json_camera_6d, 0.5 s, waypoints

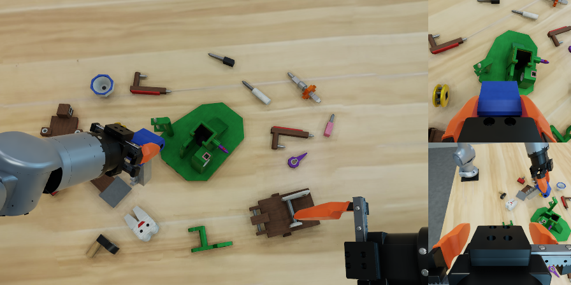R 102 133 427, -74 18 64, 5 -95 32, 91. L -119 1 627, 39 -13 91, 85 43 -30, 44. Camera 756, 0 -30 -95
{"right": {"position": [0.102, 0.133, 0.427], "rotation": [-0.666, -0.266, -0.697, 0.047, -0.947, 0.316], "gripper": 0.091}, "left": {"position": [-0.119, 0.001, 0.627], "rotation": [0.354, -0.893, -0.279, 0.851, 0.431, -0.298], "gripper": 0.044}}

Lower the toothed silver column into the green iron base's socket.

{"right": {"position": [0.102, 0.133, 0.427], "rotation": [-0.666, -0.266, -0.697, 0.047, -0.947, 0.316], "gripper": 0.091}, "left": {"position": [-0.043, -0.041, 0.612], "rotation": [0.366, -0.727, -0.581, 0.776, 0.583, -0.241], "gripper": 0.030}}
